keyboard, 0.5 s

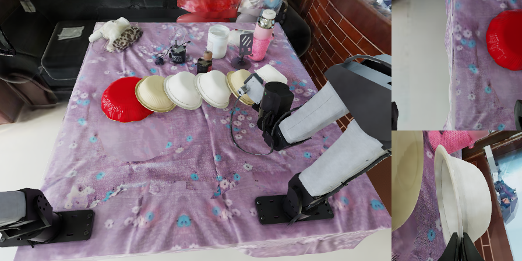R 274 465 485, 33 21 92, 42 -91 5, 4. L -401 254 342, -5 88 48, 100 0 10, 98. Camera 561, 4 83 55, 100 -5 0

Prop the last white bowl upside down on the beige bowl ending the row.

R> d1 f21 s14 k2 l1 x4
